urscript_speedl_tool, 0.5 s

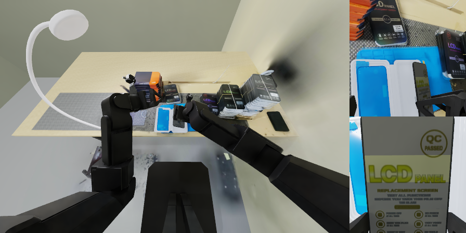R 25 481 257, -38 89 24, 91 40 -4, 70. L -106 362 286, 51 63 58, 83 -55 -13, 99. Base. Camera 561, -1 87 49, 100 1 0

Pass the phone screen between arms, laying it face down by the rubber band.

speedl(in_tool([0.011, -0.024, -0.048, 0.71, -0.03, 0.17]), a=5) # right
rq_move(105) # right
speedl(in_tool([-0.003, 0.007, 0.023, -0.51, -0.18, -0.30]), a=5) # left
rq_move(2) # left
set_base([0.000, 0.000, 0.000])
